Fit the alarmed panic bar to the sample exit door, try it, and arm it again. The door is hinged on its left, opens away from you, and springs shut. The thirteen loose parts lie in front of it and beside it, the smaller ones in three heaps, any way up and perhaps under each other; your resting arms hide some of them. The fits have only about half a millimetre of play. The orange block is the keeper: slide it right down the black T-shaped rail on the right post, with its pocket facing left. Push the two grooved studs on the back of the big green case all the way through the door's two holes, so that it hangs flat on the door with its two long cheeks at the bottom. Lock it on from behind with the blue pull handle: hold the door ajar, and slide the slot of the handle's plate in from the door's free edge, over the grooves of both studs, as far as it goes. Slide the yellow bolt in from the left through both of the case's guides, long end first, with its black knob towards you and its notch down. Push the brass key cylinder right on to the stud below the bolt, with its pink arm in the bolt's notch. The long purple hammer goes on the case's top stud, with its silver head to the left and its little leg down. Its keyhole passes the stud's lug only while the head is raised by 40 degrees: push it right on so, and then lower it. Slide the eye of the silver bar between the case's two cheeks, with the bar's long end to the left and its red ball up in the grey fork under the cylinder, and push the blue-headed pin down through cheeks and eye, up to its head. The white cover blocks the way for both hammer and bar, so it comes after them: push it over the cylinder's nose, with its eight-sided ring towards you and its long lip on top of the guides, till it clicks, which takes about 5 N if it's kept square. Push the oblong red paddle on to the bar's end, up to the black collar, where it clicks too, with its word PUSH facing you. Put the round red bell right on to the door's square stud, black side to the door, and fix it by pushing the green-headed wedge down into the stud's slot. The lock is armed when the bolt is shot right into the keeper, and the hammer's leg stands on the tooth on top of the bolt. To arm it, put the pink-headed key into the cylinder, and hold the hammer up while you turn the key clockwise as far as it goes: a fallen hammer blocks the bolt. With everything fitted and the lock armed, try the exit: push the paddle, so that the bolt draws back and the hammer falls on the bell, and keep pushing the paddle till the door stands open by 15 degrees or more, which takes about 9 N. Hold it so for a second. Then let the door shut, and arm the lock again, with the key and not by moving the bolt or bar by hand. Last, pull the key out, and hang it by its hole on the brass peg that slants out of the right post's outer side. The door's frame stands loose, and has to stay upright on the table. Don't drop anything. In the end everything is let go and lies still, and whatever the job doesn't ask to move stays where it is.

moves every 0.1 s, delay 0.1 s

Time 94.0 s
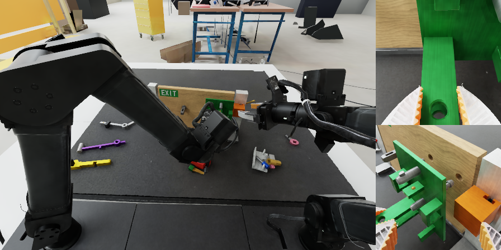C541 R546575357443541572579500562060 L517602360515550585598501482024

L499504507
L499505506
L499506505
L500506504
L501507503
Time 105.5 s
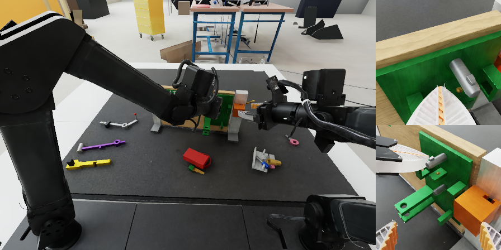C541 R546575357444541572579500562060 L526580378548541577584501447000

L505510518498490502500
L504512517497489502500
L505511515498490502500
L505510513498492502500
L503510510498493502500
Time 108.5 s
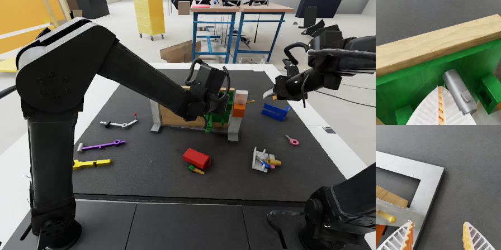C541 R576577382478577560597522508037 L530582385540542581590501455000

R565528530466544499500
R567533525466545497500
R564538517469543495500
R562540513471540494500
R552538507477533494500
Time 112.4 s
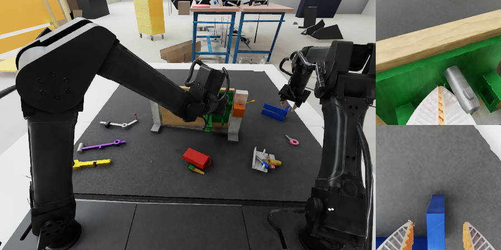C541 R614608406516597518574500433037 L529582384540542581589501455000

R501507500 L501497500
R501506500 L501497501
R501503501 L500497501
L501497501
R500499502 L501497501
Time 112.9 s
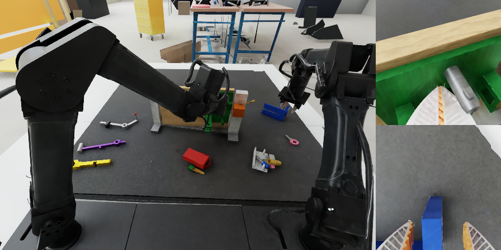C541 R614610406517597518575500433037 L529582384540542581589501455000

R499499501 L501497501
L501497501
L500497501
L500497501
R499499500499500501464 L501497501
R499499500499500501464 L501497500
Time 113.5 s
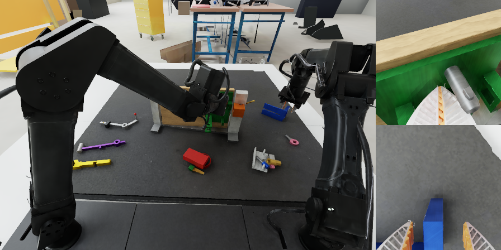C541 R614610407517597519575500434015 L529582384540542581589501455000

R499499500499500501486 L500497501
R499499500500500501489 L500497501
R499499500500500501489 L501497500
R499499500500500501489 L500497500
L500497501
L500497501
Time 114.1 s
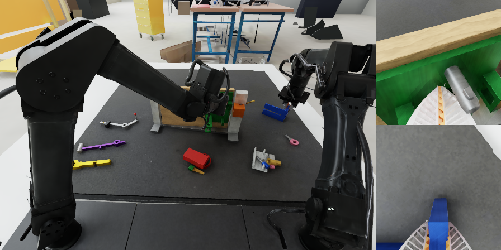C541 R614610407516597519575500434012 L529582384540543581589501455000

L500497500
L500497500
L501497500
L500497501
L500497501
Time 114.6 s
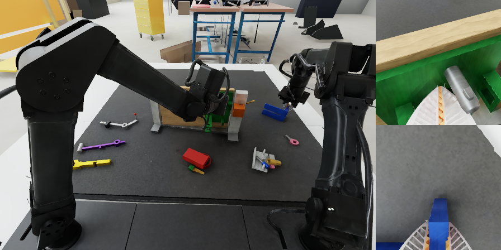C541 R614610407516597519575500434012 L529582384540543581589501455000

L500497500
L500497500
L500497501
L500498500
L500498500
L500498500
R499496496498500500490 L500498500
R497494492496500501490 L500498500
R497484491496500501490 L500498500
R497476490496499501490 L500498500
R492471495498496500490 L500498500
R486468499500493500490 L500498501
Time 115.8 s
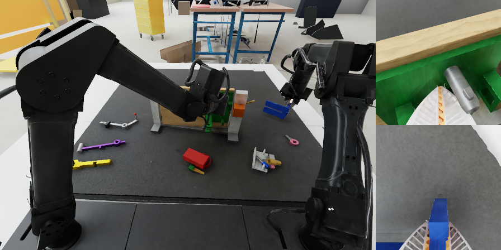C541 R614605406515597517575500434012 L529582384540543581589501455000

R467468498500484500490 L500498501
R449464497500476500490 L500498500
R428456493500468500490 L500498500
R415446489501464501490 L500498500
R416444486501465501490 L500498500
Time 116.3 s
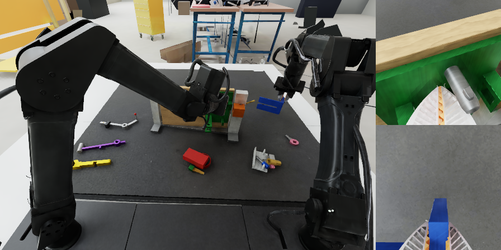C541 R597595406510598519590499456012 L529582384540543581589501455000

R422447484501467501490 L500498500
R437458485501472500490 L500498501
R448462489502477500490
R465464495505485500490
R477465500507491500490
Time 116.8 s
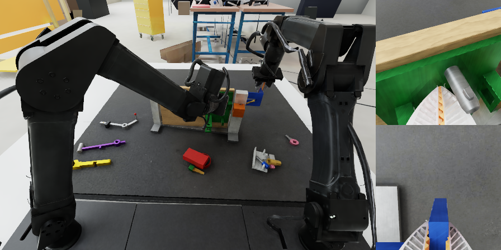C541 R574585404503598521599500487012 L529582384540543581589501455000

R488471499506495500490
R493475497505497500490
R494478496504497500490
R494479496504498500490
R494479496504498500490
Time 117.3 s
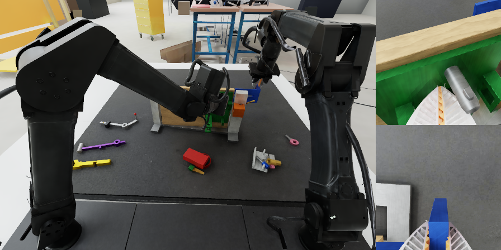C541 R571582405502597523600500492012 L529582384540543581589501455000

R494479497504498500490
R494480497504498500490
R496485498503498500490
R498491499
hold
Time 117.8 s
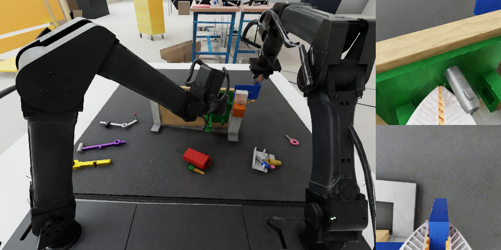C541 R569577404502597526600500493012 L529582384540542581590501456000

R500503501
R500504501
R500504501
R500504501
R500504501
R500504501
R500504501
R500504501
R500504501
R499504501500501500490
R497504502501501500490
R493506498
R489508494
R488506491
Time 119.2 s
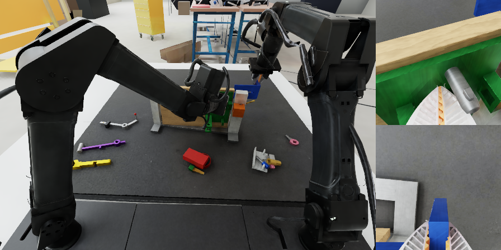C541 R568579403501597524600500495012 L529582384540542581590501456000

R490496492504502501490
R493488496506502501490
R496487498506503500490
R497491498504502500490
R497494497503502500490
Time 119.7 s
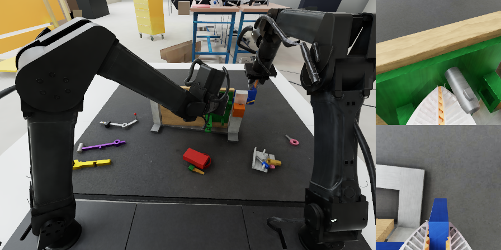C541 R565581400501597523600500496012 L529582384540542581590501456000

R499495498503502500490
R500493499503502500490
R501491500504502500490
R500490501504502500490
R500490501504502500490
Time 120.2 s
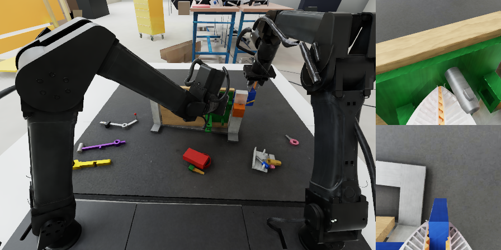C541 R564582399501598522600500496012 L529582384540542581590501456000

R500491501504502500490
R500495501
hold
R500503501
R501503500
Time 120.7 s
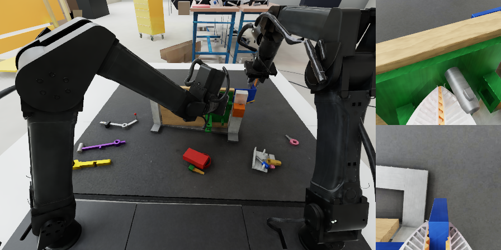C541 R564579399500597526600501494012 L529582384540542581590501456000

R501503500
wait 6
R501501499
R501501498499501500490
R501501496
R501501494
R500500493499502500490
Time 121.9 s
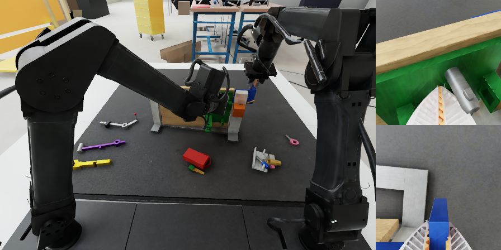C541 R564580399500597525600501494012 L529582384540542581590501456000

R500496494
R500491496
R499490496
R499491497
R498493497
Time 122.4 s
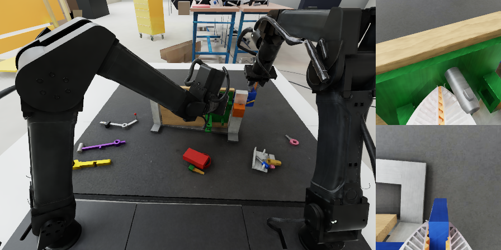C541 R564581396500597523600501493012 L529582384540542581590501456000

R499494498
R499493499
R500492499
R500492499
R500493500
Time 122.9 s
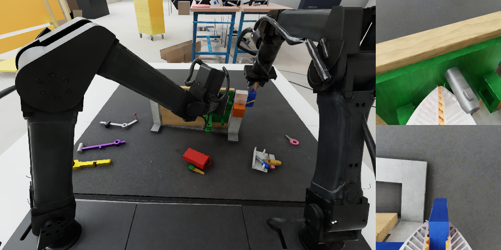C541 R564581396501597524600501493012 L529582384540542581590501456000

R500495500
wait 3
R499501500
hold
R497501500
R496501500
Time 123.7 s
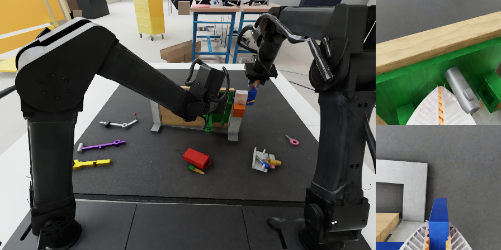C541 R563579396501597525600501492012 L529582384540542581590501456000

R495501501
R494501501
R495501501
R495501501
R496501502499500501490
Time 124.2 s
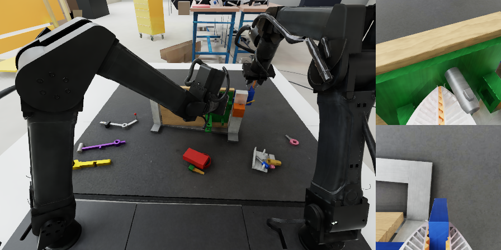C541 R561579396501597525600501493012 L529582384540542582590501456000

R495501502
R494501502
R493502502
R493502502
R493501503
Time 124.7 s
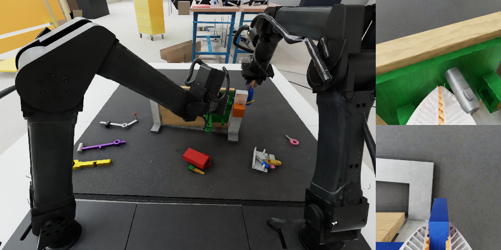C541 R561579396501597525600501492012 L529582384540542582590501456000

R494502503
R494502503
R495502503
R495502503
R495503502
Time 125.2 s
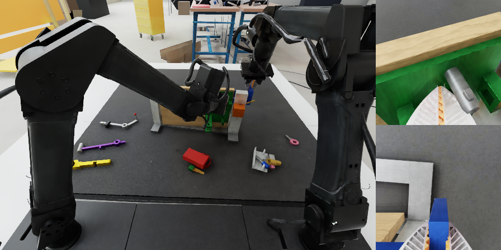C541 R560579396503597525600499492012 L529582385540542582590501456000

R495503502
R495503502
R495503502
R495502501
R497502501 L500502499
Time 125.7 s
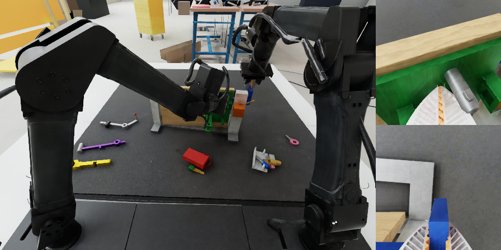C541 R560579396502597524600500492012 L529582385540542582590501456000

R497501501 L500502499
R498501501 L500501499
R498500501
hold
hold
L500502499
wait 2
R498500501500500500509
R496500501
R493500501
R493499501
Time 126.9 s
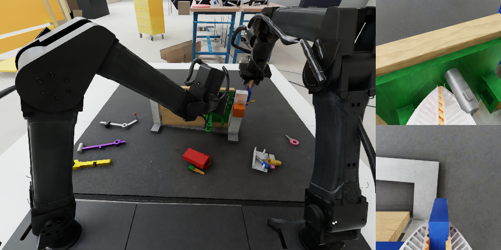C541 R558580396500597524600502493012 L529582385540542582590501456000

R495499501
R498499500
R498500500500502498500
R498499500500502498500
R497499500500502497500
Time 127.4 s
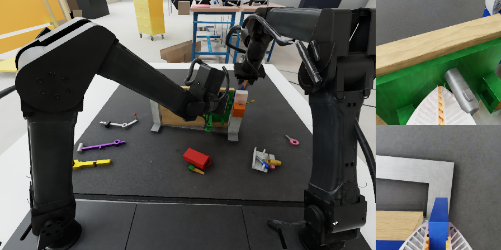C541 R552580397497597524600505494012 L529582385540542582590501456000

R497499500500502497500
R496499500500502497500
R497499500500501497500
R498499500499501496500
R499499500499501496500
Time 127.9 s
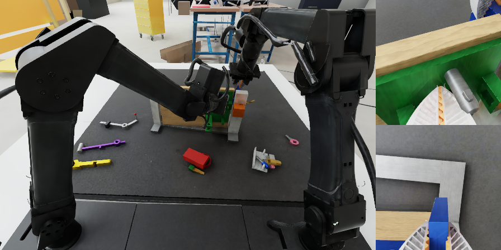C541 R549580397496597525600505493012 L529582385540542582590501456000

R499499500499501496500
R501499500500501496500
R502499500500501496500
R501499500500501496500
R500499500500501496500
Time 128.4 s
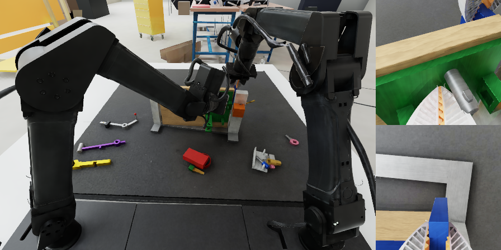C541 R546580397497597524600505493012 L529581385540541582590501456000

R499499500500501496500
R498499500500501497500
R497499500500501497500 L500502499
R496499500
R494499500
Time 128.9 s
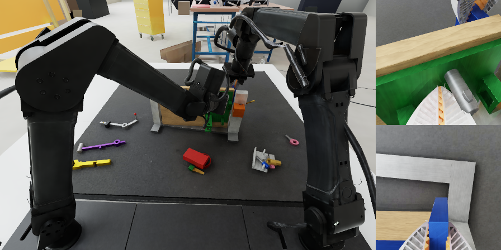C541 R544580398498597524600504493012 L529581385540541582590501456000

R493499501
R492499501
R496499501
R496499501
R496499501
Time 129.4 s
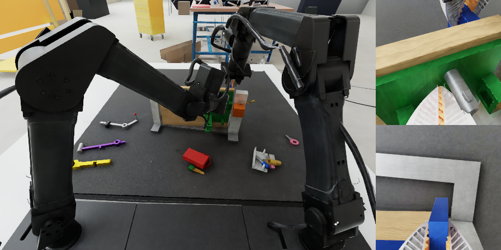C541 R542580398498597524600503493012 L529581385540541582590501456000

R496499501
R496499501
R497499501
R496499501
R497499501
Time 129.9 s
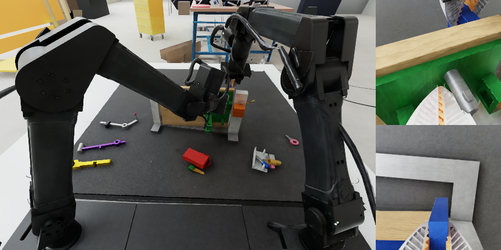C541 R542580398499597524600502493012 L529581385540541582590501456000

R497499501
R497499501
R497499501
R497499501
R497499501
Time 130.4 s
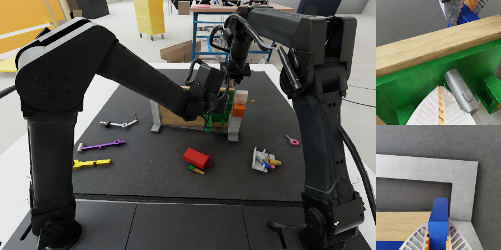C541 R542579398501597524600501492012 L529581385540541582590501456000

R497500501
R497500501
R499500501500500501527
R500500500500500500527
R505501499499501498516
R512503499498502497500
R513504499498501497500
